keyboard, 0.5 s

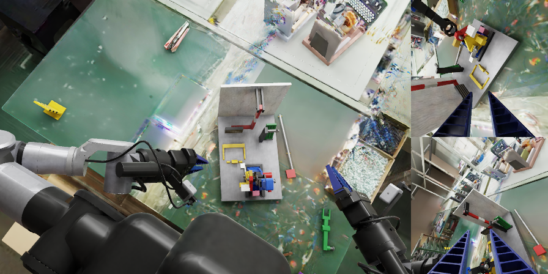R 323 827 155, -29 23 93, 63 77 1, 34. L -7 966 192, 72 68 10, -56 67 -49, 27. Camera 1130, 0 96 28, 100 0 0

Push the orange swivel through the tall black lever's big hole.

R> d33 f79 s34 k13 e20 j18 x1 L> a33 r20 w14 i19 e22 l5
